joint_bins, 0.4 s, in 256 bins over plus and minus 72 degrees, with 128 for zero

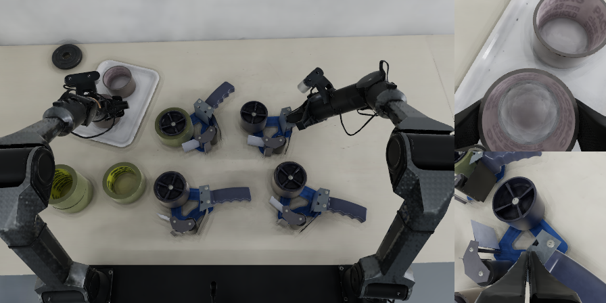R joints -4 119 -74 53 58 -81, 405 -182 82, 12 64 -75, 72 -58 -38, 2. L joints 1 115 -65 24 16 -29, 460 336 50, 49 13 -86, 17 -98 -5, 82. Camera -4 -14 850, 38 1 -93, -2 -100 -1

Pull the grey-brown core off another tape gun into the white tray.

128 128 128 128 128 128 6 128 130 128 130 127 125 255
